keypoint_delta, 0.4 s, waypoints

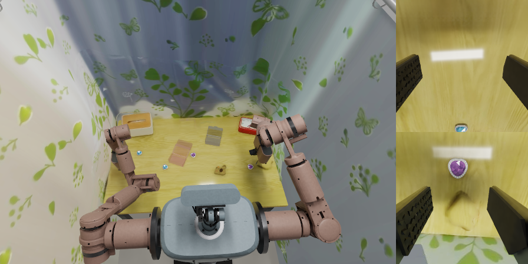R 335 1176 584, 0 100 0, -12 0 99, 54. L -411 1191 561, -1 100 4, -6 -4 100, 82. Camera 1278, 0 84 55, 100 0 0

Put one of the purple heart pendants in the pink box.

R482566492501501505498500495 L500500500499500500500500500
